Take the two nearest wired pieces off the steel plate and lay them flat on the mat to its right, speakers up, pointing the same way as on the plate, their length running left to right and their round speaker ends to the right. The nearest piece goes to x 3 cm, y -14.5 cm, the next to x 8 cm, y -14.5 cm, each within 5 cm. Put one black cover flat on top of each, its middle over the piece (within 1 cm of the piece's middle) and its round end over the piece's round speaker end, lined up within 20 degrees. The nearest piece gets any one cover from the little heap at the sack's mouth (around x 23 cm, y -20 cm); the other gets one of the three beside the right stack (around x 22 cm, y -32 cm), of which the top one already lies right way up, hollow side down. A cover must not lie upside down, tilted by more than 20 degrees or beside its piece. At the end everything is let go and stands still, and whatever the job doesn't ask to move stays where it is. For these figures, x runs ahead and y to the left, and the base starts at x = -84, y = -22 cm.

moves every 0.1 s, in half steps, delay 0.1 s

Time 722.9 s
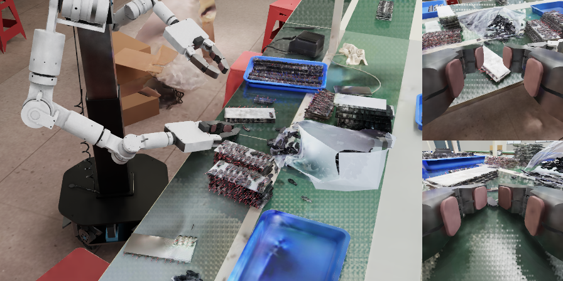C534 R521778682582522552553503415021e357719627 L508740730566546441432504427046e381731842 E500528

hold
hold
hold
hold
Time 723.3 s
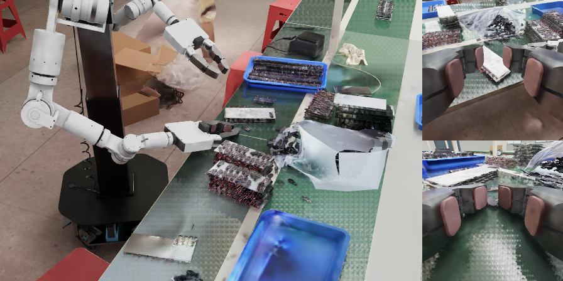C534 R521778682582522552553503415021e357719627 L508740730566546441432504427046e381731842 E500528

hold
hold
hold
hold
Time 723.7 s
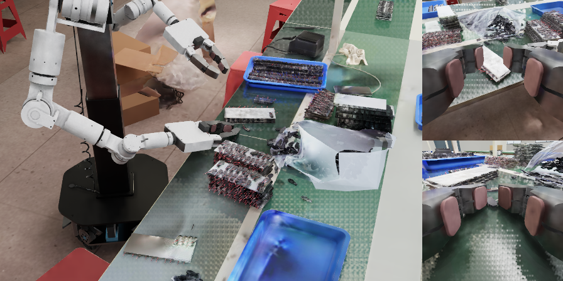C534 R521778682582522552553503415021e357719627 L508740730566546441432504427047e381731842 E500528

hold
hold
hold
hold
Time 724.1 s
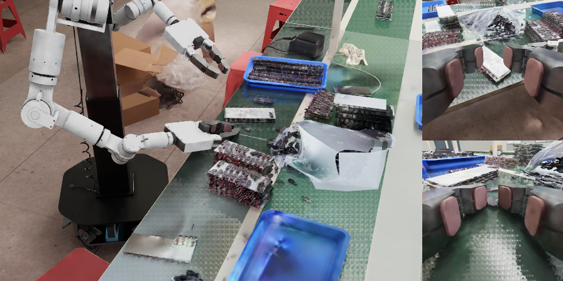C534 R521778682582522552553503415021e357719627 L508740730566546441432504427047e381731842 E500528

hold
hold
hold
hold
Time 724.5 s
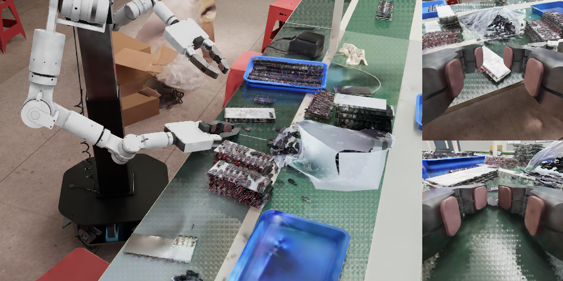C534 R521778682582522552553503415021e357719627 L508740730566546441432504427047e381731842 E500528

hold
hold
hold
hold
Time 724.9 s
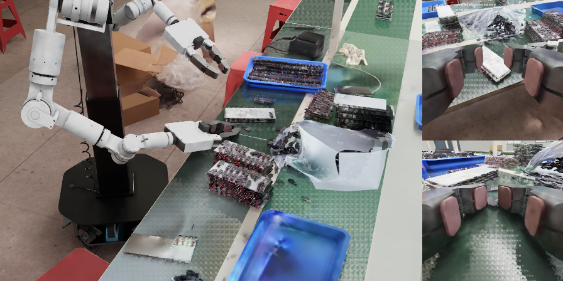C534 R521778682582522552553503415021e357719627 L508740730566546441432504427048e381731842 E500528

hold
hold
hold
hold
